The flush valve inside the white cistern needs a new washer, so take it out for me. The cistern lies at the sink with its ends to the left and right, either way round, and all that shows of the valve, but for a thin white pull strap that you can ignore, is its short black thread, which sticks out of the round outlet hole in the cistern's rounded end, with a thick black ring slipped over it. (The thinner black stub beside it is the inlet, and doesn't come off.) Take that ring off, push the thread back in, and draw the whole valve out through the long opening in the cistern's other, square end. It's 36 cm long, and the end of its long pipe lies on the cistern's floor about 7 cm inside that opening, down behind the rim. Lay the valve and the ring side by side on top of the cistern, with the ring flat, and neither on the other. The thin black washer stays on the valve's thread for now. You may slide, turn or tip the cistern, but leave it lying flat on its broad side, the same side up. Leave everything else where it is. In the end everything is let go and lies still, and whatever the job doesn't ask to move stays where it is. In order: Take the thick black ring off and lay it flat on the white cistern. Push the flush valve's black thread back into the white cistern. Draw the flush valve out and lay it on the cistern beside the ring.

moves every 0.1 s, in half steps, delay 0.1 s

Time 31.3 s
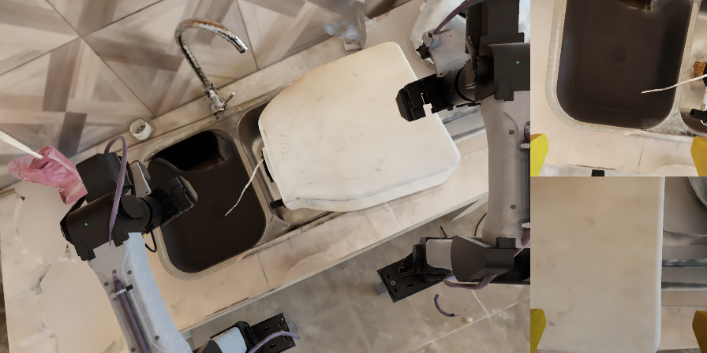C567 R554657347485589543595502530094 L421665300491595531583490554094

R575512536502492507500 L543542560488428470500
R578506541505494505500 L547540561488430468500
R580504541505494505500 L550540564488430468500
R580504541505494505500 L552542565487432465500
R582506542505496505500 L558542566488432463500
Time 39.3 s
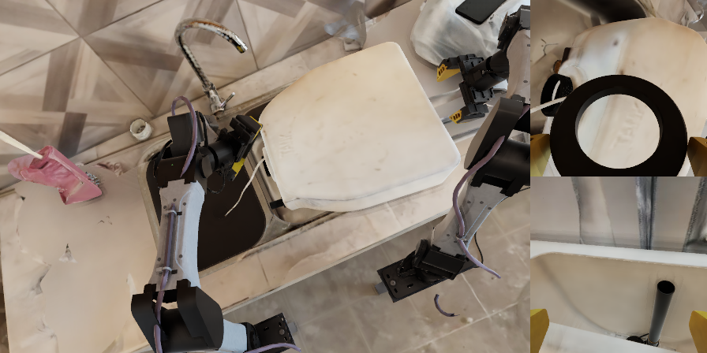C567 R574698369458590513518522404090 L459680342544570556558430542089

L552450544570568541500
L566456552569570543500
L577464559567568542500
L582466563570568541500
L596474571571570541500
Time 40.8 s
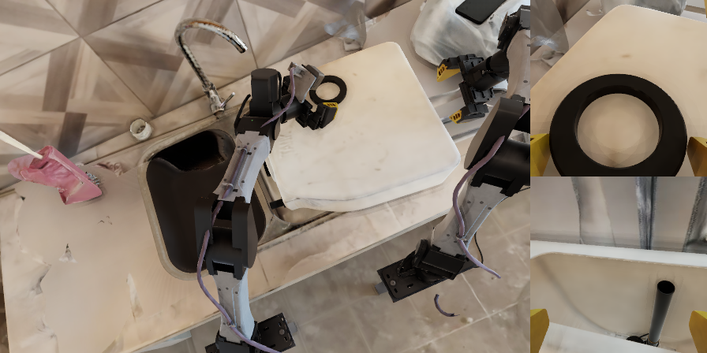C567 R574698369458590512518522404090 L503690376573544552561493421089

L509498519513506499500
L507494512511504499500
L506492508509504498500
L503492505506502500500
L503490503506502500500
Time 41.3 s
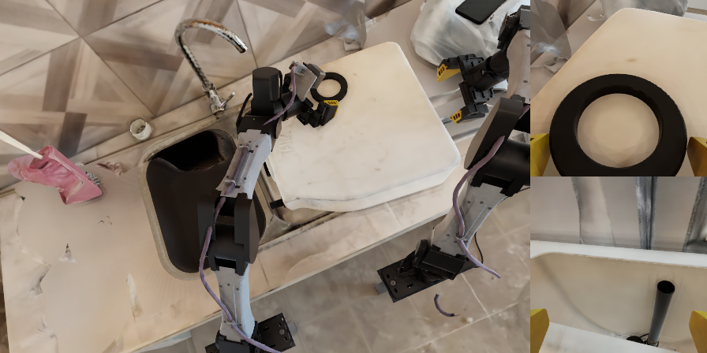C567 R574698369458590512518522404090 L504691378573542553560496420089

L503490503506502500500
L503492503506502500500
L503492503
L502492501
L502492501
L502492499
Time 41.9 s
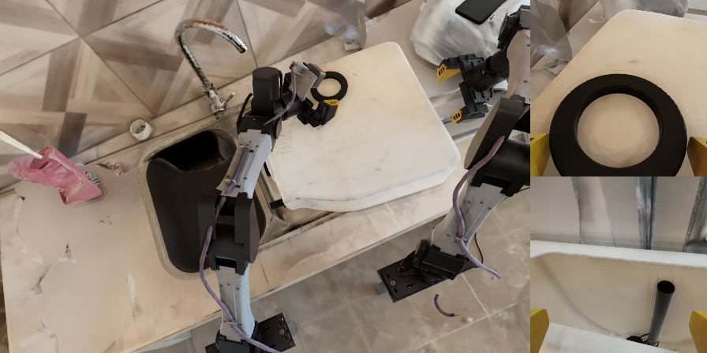C567 R574698369458590512518522404090 L504691379573542554560497420089

L502494499
L502494499
L501494498
L501494498
L500496500
L500496500
L500496500
L500496500
L500496500
L500496500
L500496500
L500496500
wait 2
L500496500
L500496500500500500514
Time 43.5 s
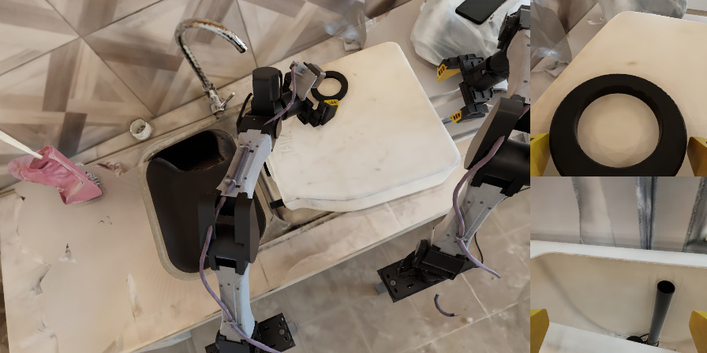C567 R574698369458590513518522404089 L504691379574541553559498420089

L500496500500500500506
L500496500
hold
hold
hold
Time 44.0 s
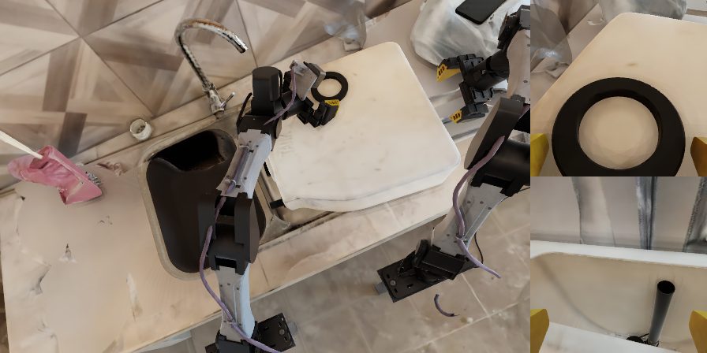C567 R574697369458590513518522404089 L504690379574541554559498420094

L490472491
L478446483
L434426469508500502489
L396408458518502503489
L359420441522500504480
L348450427519502505486
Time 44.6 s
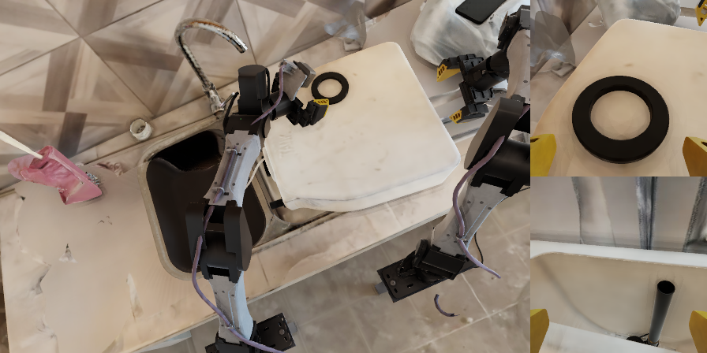C567 R574697369458590513518522404089 L495682374574541554559500419080

L364496415513506506477
L383524408509512505483
L396544399508518502469
L403552395513520499477
L419568398519526493472
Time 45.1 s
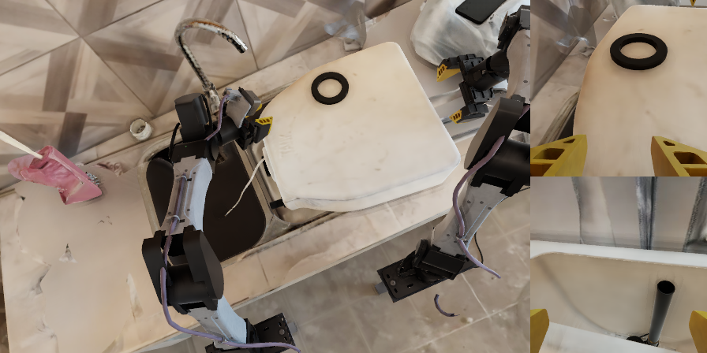C567 R574697369458590513518522404089 L467681359573539556558506419036

L437584401521532485482
L461610418512532479487
L479634434504530472495
L496660443492524469491
L503662445489518466494
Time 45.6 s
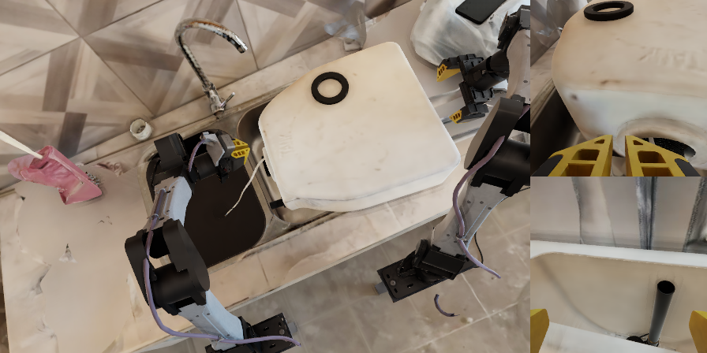C567 R574697369458590513518522404089 L455699345584528546546506412003

L526604466495512474500
L546554486499506483500
L555518491489502487500
L566516486473502484500
L558518487471500485500
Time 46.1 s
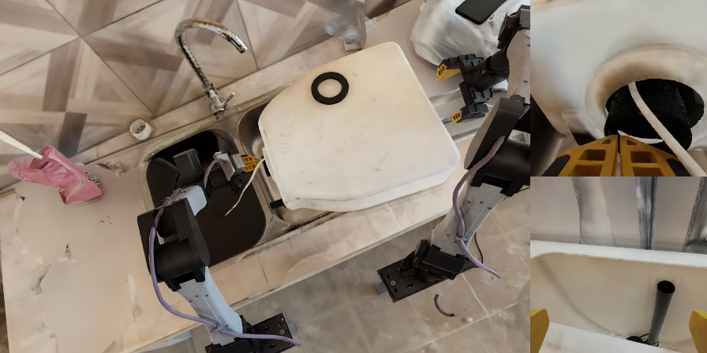C567 R574697369458590513518522404089 L460714344589518542540511409000

L548516491472498488500
L544520492474496490500
L544524492473496492500
L543526494474496495500
L549526497478498496500
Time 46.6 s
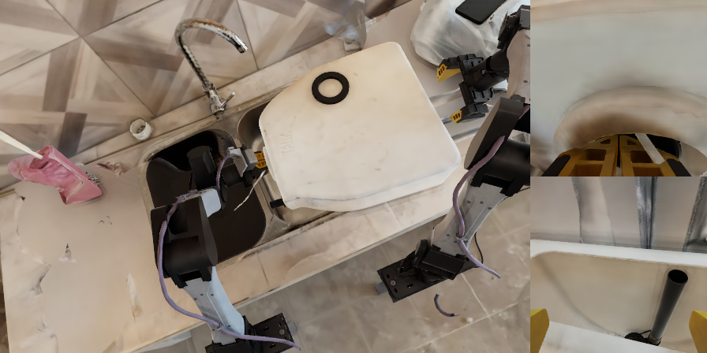C567 R574697369458590513518522404089 L468713345590516541541506409000

L541524493483500495500
L531526486483500495500
L522526481483502495500
L516528482485502496500
L516526482487502496500
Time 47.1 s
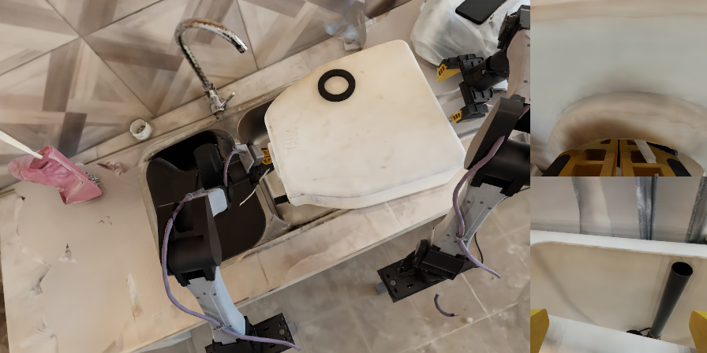C567 R574697369458590513518522404089 L472713347589517542542504409000

L516526482487502496500
L516526482488502497500
L513520485490502497500
L509514492494502498500
L503506497
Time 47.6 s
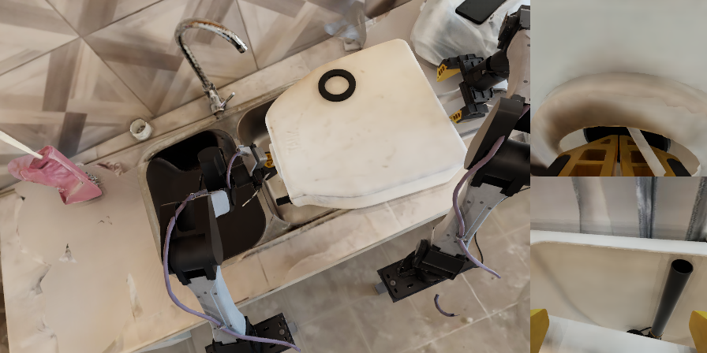C567 R574697369458590513518522404089 L474716345589518541542498409000

hold
L496498499
L496498499
L496496499
L496496499
L496498499
L496498499
L496496499
L498498499
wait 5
R507520483493498510495 L476494489500500500506
R513540468484494520495 L454490479
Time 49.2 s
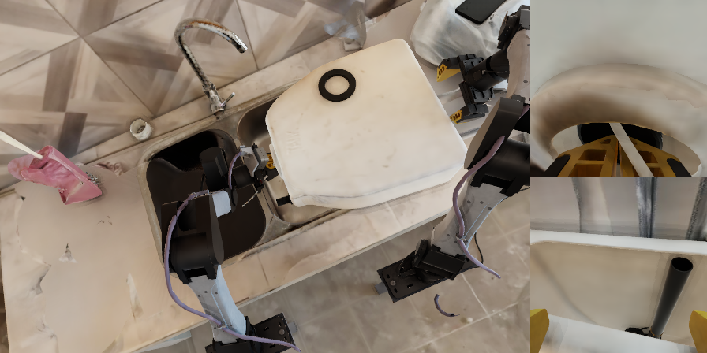C567 R574698369458590512518521404088 L474717344590519540541496409000

R516558459479492529493 L436480476506500502500
R522564459480492532493 L426464483519498505500
R509558461485492531493 L452454493503492503500
R495550465490492528493 L480450503483486501500
R477544471491492523493 L501454504457480496500
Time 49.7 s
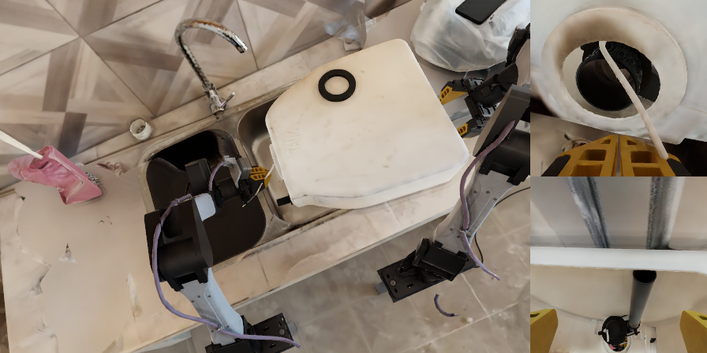C567 R577709361444583495520508402076 L465718337591518538542481411000

R461544468490494520493 L506468500436474490500
R455542468489496518493 L511484499425468487500
R451540474490496514493 L511494499419464485500
R450538477493498510493 L509498498417462485500
R454536480494498507493 L506498502420460483500
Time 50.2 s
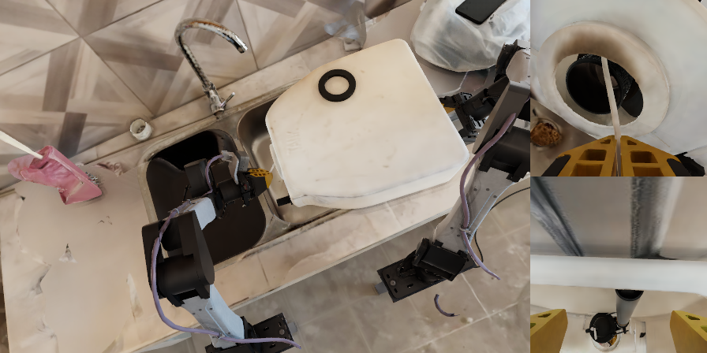C567 R572717356438578489524505403064 L467714333588525540547443433000

R458530480493500504493 L504502501420456483500
R462524481494502500493 L504506499420454481500
R466518482496504499493 L502508501422452482500
R471512484499504496493 L500512500424450481500
R485504487501504496493 L500514500425448479500
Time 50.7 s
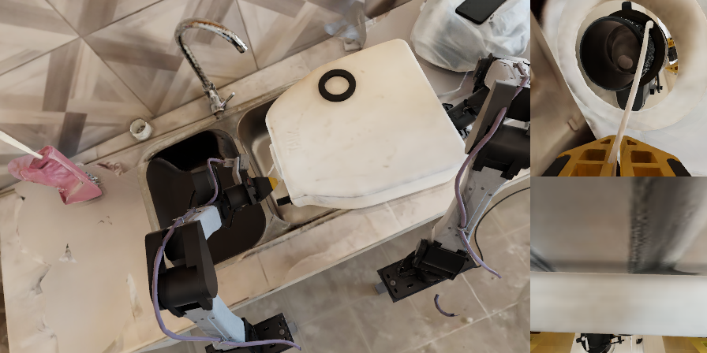C567 R564723353437576484527502404051 L470717330583534543545413482000

R493500490501504498494 L500516500425446479500
R496496491501504498493 L496508507448458487500
R498496493501502498493 L491498516470472496500
R498494493501502498493 L490490520491482504500
R500494494502502499493 L490488520500488506500
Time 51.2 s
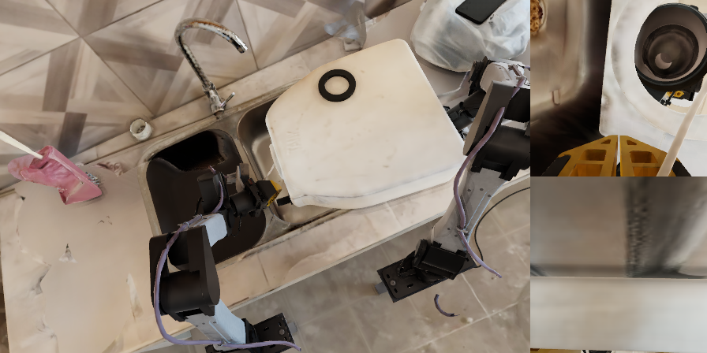C567 R562724353438577485526501403039 L471721327579541545533409525000

R500494494501502498493 L491488518504490509500
R499494496501502498493 L493486519505492510500
R501496498500502500493 L494488515506494508500
R501496498500500500493 L495494511505496505500
R500496500500500500493 L496498507
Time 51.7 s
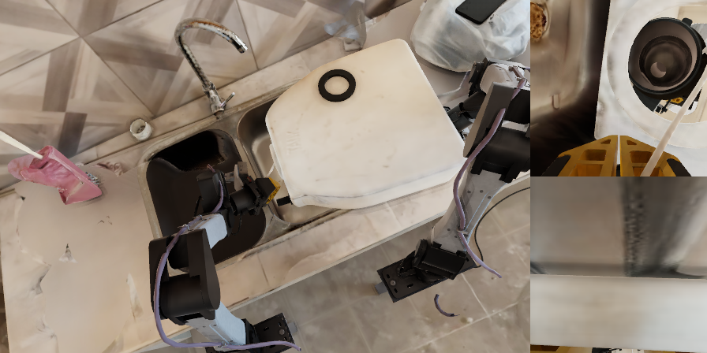C567 R562724353439578486526503403027 L470719328576543548534410526000

R500496500500500500493 L499498504
R500496500500500500495 L499498504
R500496500500500500495 L501496502
R506488502498502508506 L501496502
R512478503498502514500 L501496502
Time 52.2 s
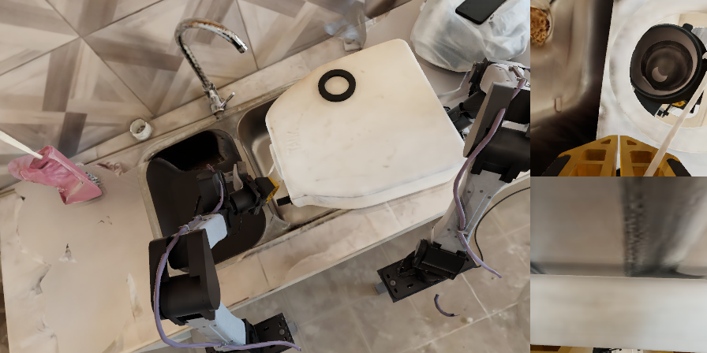C567 R562724352439578486526503403026 L470720329575544549535410527000

R516470509499502518500
R522474519504502522500
R521480523503504526500
R518482524504504528500
R527482530510504515500
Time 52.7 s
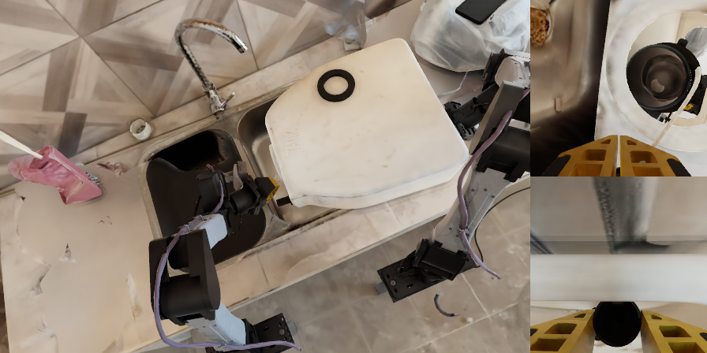C567 R567718351434573483525500403026 L470720329575544549535410527000

R536480535513504504500
R548488543517502490500
R559496542518498482500
R563506541517494476500
R570514541517490470500
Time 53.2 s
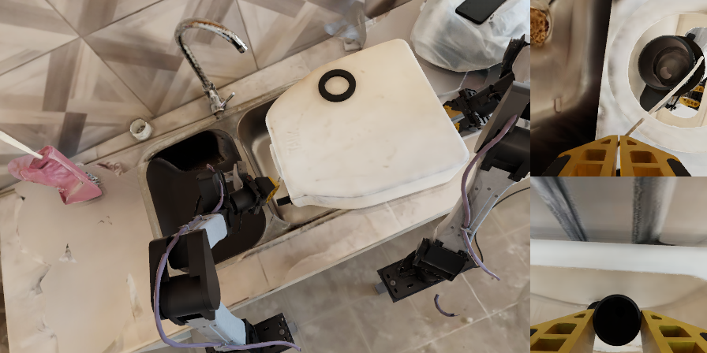C567 R574712357436576490524508403026 L470719329575544549535410526000

R580520541516488467500
R589526546517488463500
R596532550517490463500
R598536549515490463500
R602536552515490463500
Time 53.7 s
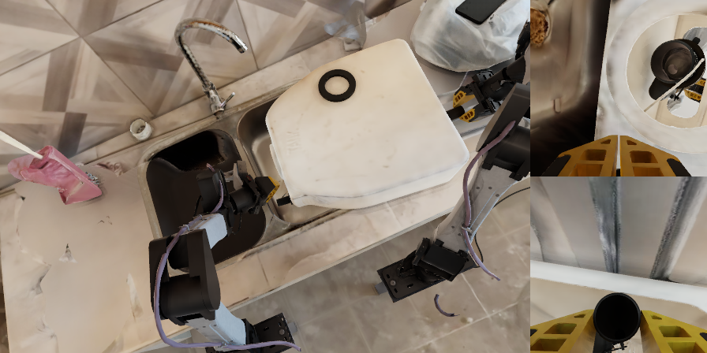C567 R586710366453588500530516406026 L470719329575543549535410526000

R603536554515490463500
R605536555515490461500
R605536555513490460500
R577534535506492471500
R552534515501492482500
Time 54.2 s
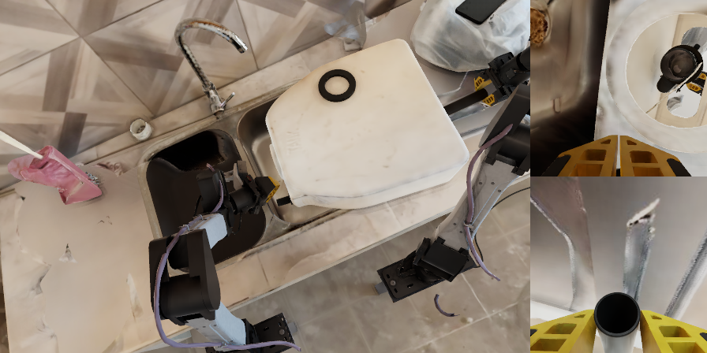C567 R602710377473596511537521409026 L470719329575543549535410526000

R534534504496494491520
R530534504496494493520
R526532505497496495512
R518534503497496497500
R512528501
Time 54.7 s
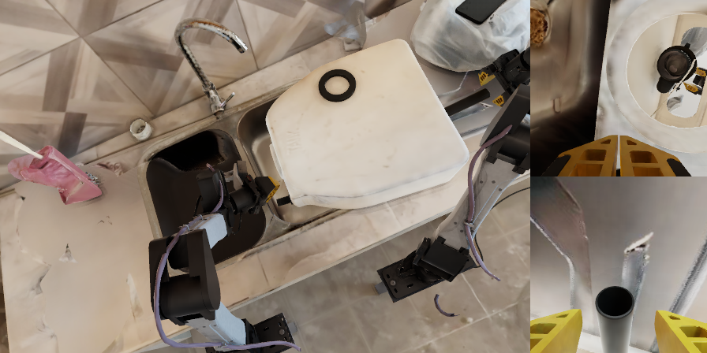C567 R606712379478597511540519410045 L470719329575543549535410526000

R506516502
R485508496505500495500
R464504488511502491500
R440500468507504490500
R430476468510506488500
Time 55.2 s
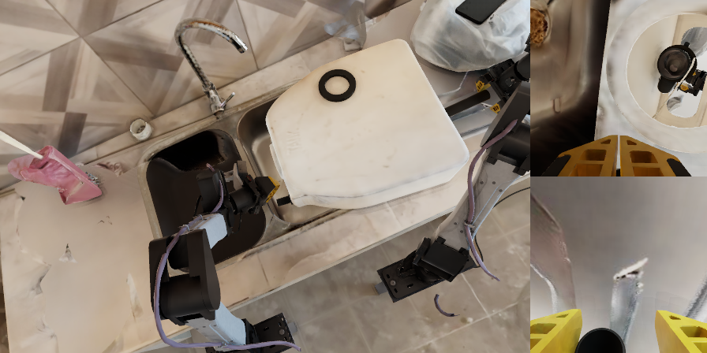C567 R606720378481597513541519411046 L470719329575543549535410526000

R427468473515506485500
R429474471514508487500
R431484466512510489500
R433492464510510488500
R431492464510510488500
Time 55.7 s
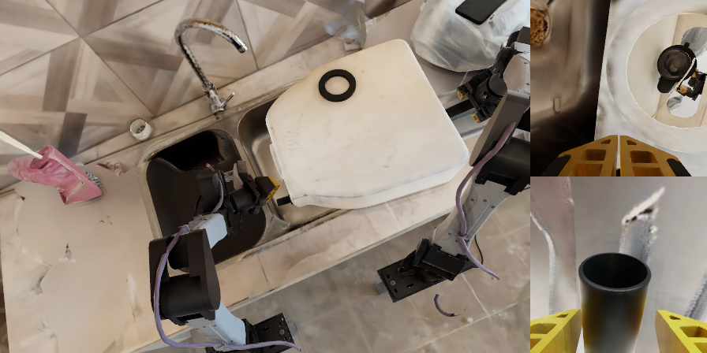C567 R594720374492597523543524413046 L470719329575543549535410526000

R433492466512510489500
R453488474509510492500
R473486480503510497500
R487488486501508498500
R489488488502506499500
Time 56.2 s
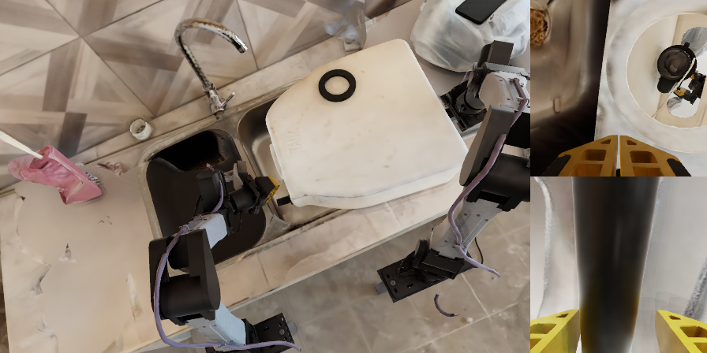C567 R586720370498596528542526413046 L470719329575543549535410526000

R489488488
R486488490
R489486495
R492492498
R497498497
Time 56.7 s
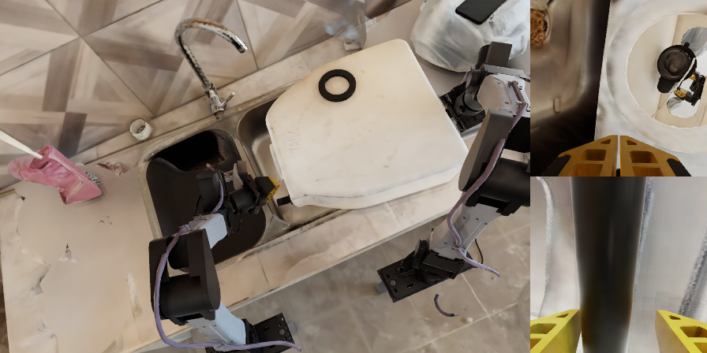C567 R585719369499596529541527413046 L470719329575543549535410526000

R499502498
hold
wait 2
R498500506499504502493
R494500513499508504493
R494500513499508502460
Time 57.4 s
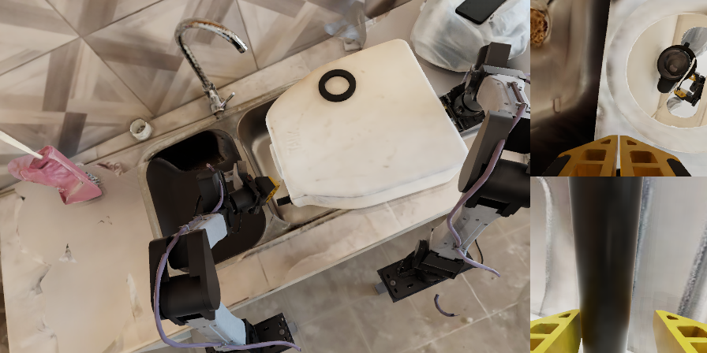C567 R584719369499596529539527412041 L470719329575543549535410526000

R499500512499506502460
R504500509500502500473
R504500509500502500473
R504500509500500500473
R507490512499500504490
R513478514498500508490
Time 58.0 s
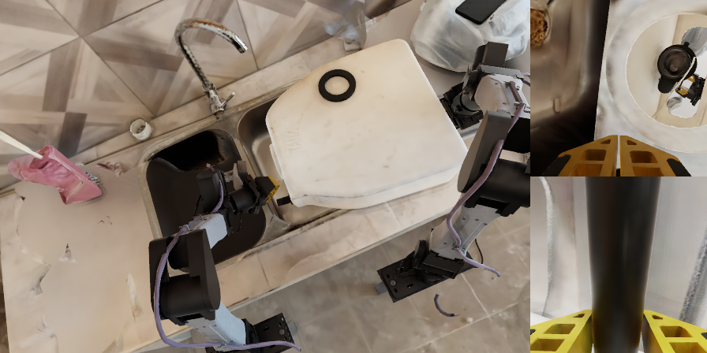C567 R583718369499596528537527411027 L470719329575543549535410526000

R519472520497500510490
R523474523499500512490
R533482537501498513490
R538488548502494513490
R542496558505492512490
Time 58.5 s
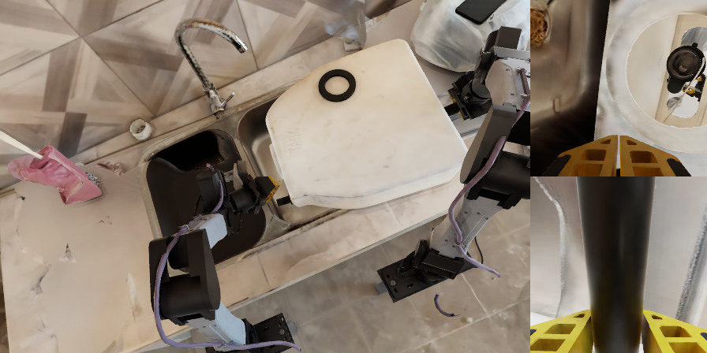C567 R588714372498597524535523409027 L470719329575543549535410526000

R543500562505490510490
R543502562505490510490
R544502565505490510490
R546504563505490510490
R548504564505490510490
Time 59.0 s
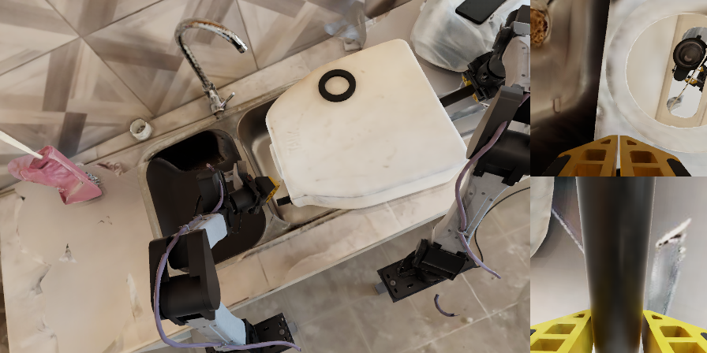C567 R598713384496597523537523410027 L470719329575543549535410526000

R532504542506492508490
R514504525506494508490
R499500510504494509490
R497500510504496509490
R496502507504496509490
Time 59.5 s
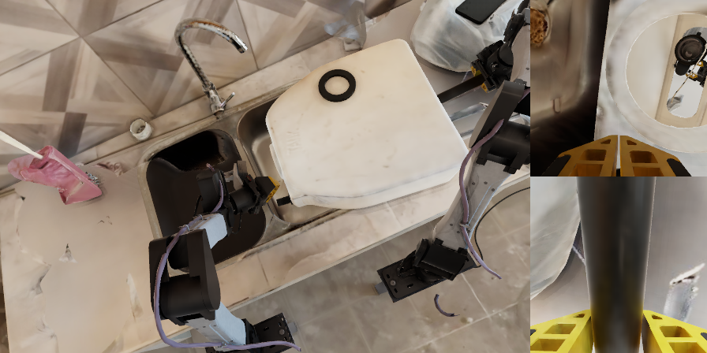C567 R604713390496597524539523411027 L470719329575543549535410526000

R496506505504496509490
R497506503504498509490
R499502502503498505490
hold
hold
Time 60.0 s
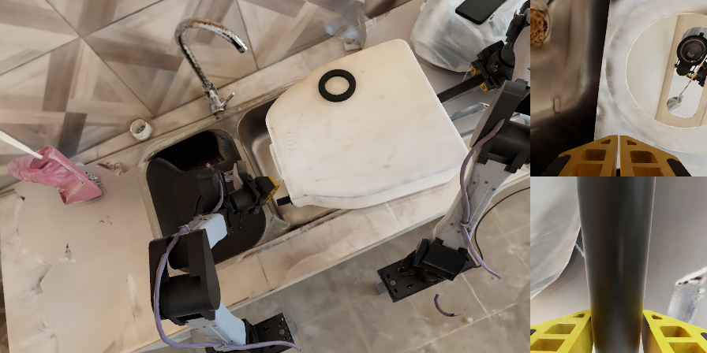C567 R603714390492597525539526412027 L470719329575543549535410526000

hold
hold
hold
R502490501495500496490
R502482501489500495490
R502486501491500493490
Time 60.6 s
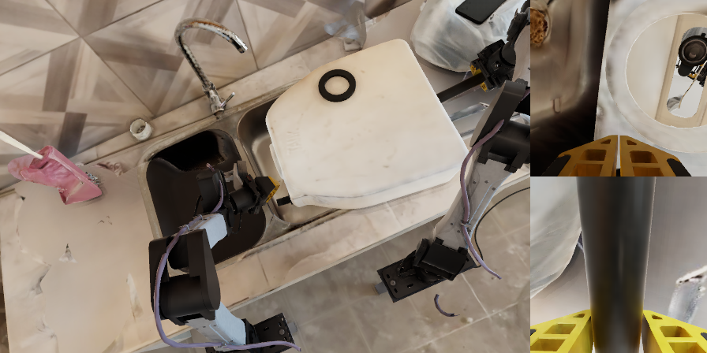C567 R603713390491597524540525412027 L470719329575543549535410526000

R504494501496502493490
R501504496495502495490
R499504498495502496490
R499504498
R499504498
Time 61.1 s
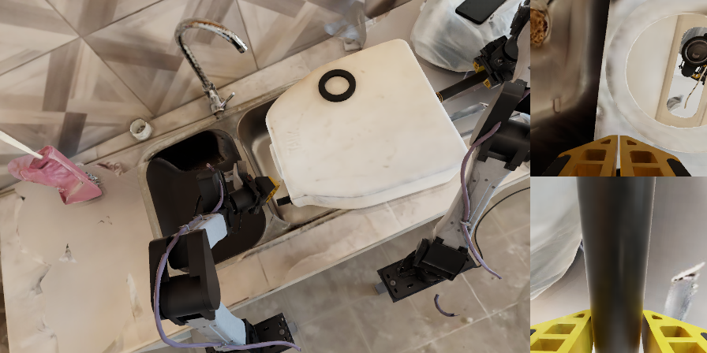C567 R604711391492597522540523411027 L470719329575543549535410526000

R496504499
R496502499
R496502499
hold
hold
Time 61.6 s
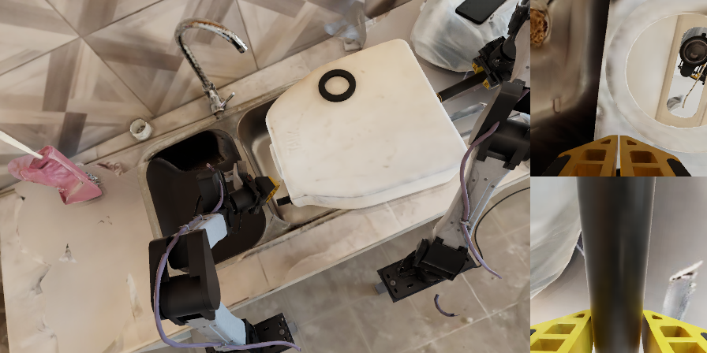C567 R604712390494598521540521411027 L470719329575543549535410526000

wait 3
R526500489500506500490
R552500477500512500490
R572500466500518500490
R589500457500522500490
R590500453500522500490
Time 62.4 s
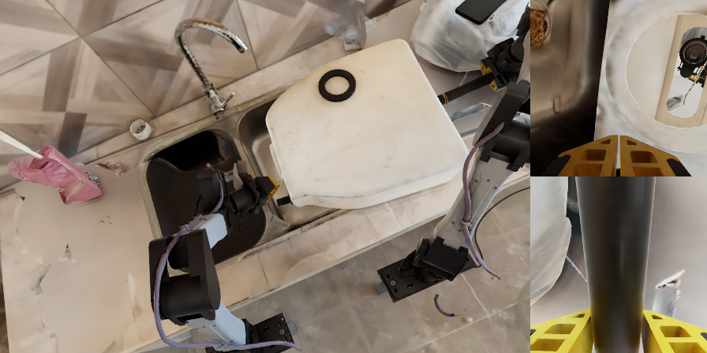C567 R610712388495598521535521409027 L470719329575543549535410526000

R584500453500520500490
R578500454500520500490
R574500452500520500490
R551500467500514500490
R528500481500506500490
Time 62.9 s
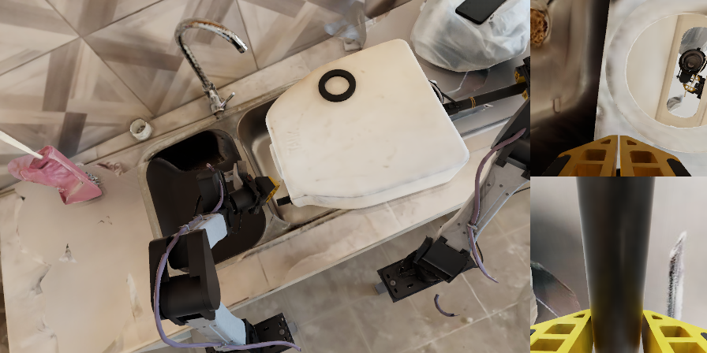C567 R626712379498598521521521405027 L470719329575543549535410526000

R510500493
hold
hold
R518494501505500497490 L488482497500500500514
R534488505507500496490 L479462494500500500511
R543482508510500495490 L471444494502500501523
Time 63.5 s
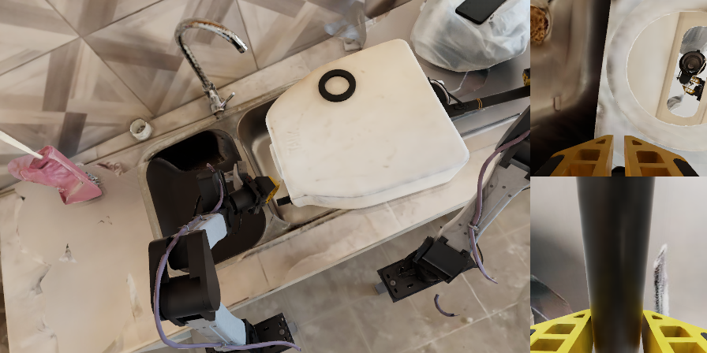C567 R629711377499598522519521404027 L470718328576544548535410528009

R552482507510500493490 L461434499506500500517
R551476496510502493490 L459436499506500500540
R546470490510502495490 L459442497506500500532
R534452470507508496490 L460442495508500500540
R524440453505514497490 L458442494508500502535
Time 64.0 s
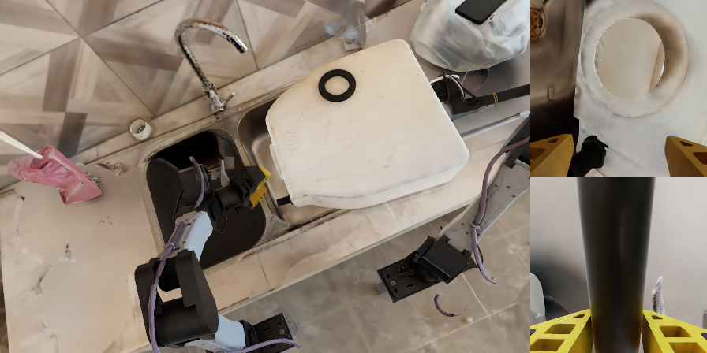C567 R638707377505596527517526405027 L464707327576544548534411529066

R514424435505518497490 L470458498506500502521
R508402427505522495490 L481476501508502502505
R507378419508526494490 L491492502
R504374414508530494490 L492500498
R498380404505532497490 L492500500
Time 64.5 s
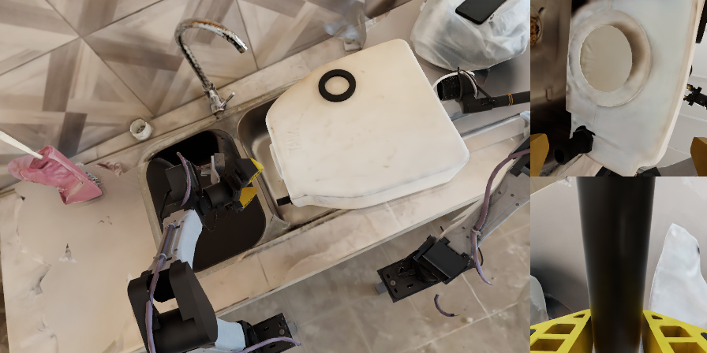C567 R641697366507596526506526404027 L461700327576544548536410525094

R496386399502532501490 L492500500
R470398408501526502490 L492500500
R451400426504520499490 L496502501
R406424459504504499490
R368456483503490503490
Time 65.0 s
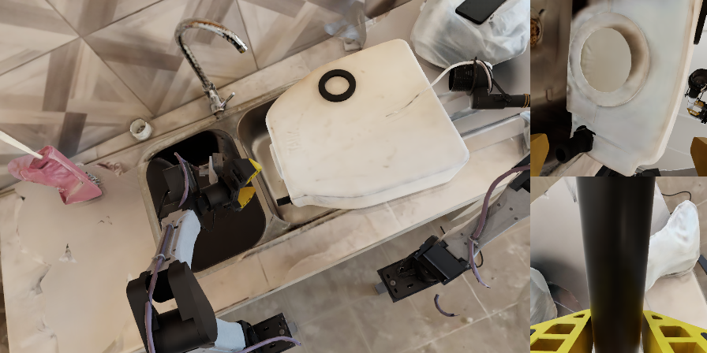C567 R637680349508597523489524403027 L460700327576543549535410525094

R346488506501478504490
R341504517500474506490
R344506514500476506490
R347502510502478507490
R346500508503478505490
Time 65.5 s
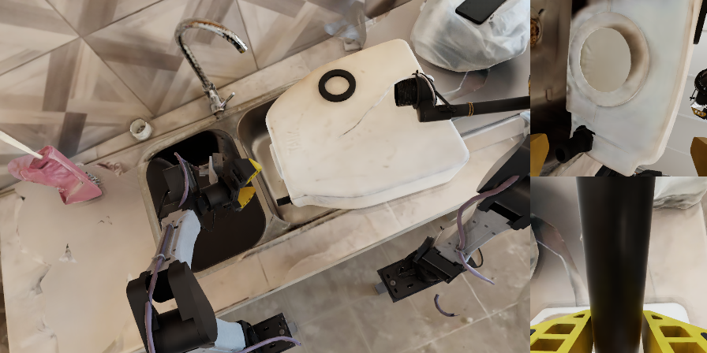C567 R606679351500598521505521402027 L460700326576543549535410525094

R346500506503478505490
R347504504503480505490
R349506505503482505490
R352506501501484504490
R354508500501484504490
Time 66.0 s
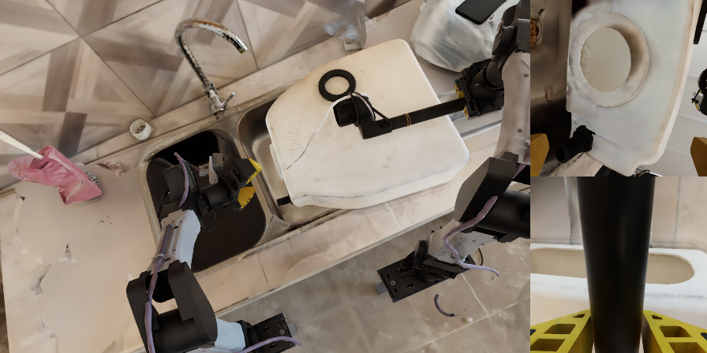C567 R574681354493598520524521405027 L460700327576543549535410525094

R371510499501488502490
R386510499501490502490
R427516494
R461524491
R489534488
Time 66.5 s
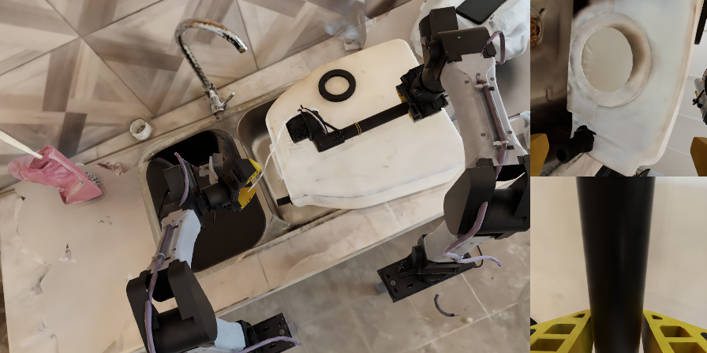C567 R549684357488598518536521409027 L460700327576543549535410525094

R499534487
R499518487
R500504485
R499494489504498499519
R499494489504498499519
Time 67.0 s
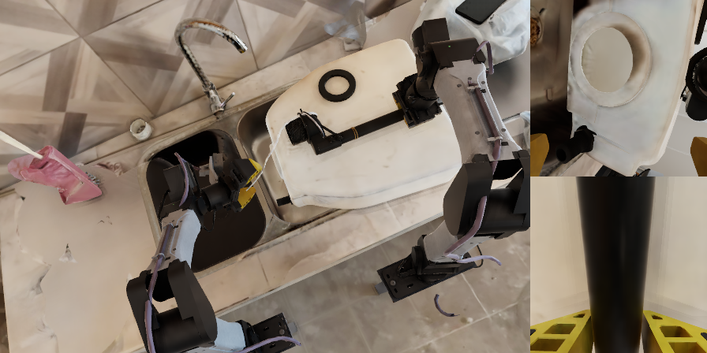C567 R548690357489598517533520408028 L460700327576543549535410526094

R499494489504498499516
R501496490
R500498492
R502504494
R504476493
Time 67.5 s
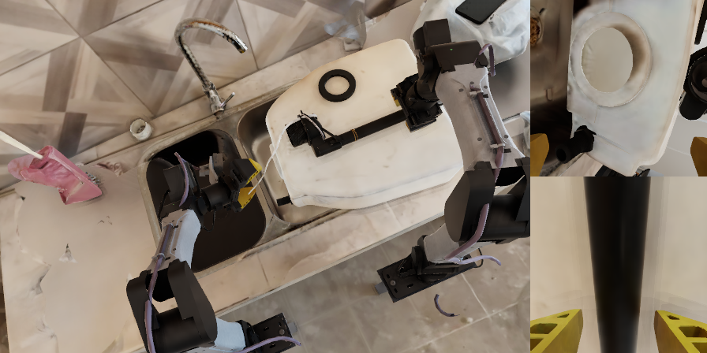C567 R548689356488597519534522408044 L460700327576543549535410526094

R507444491
R507418498502500499527
R507408512511500499527
R508416509508500500535
R509422507504500499523
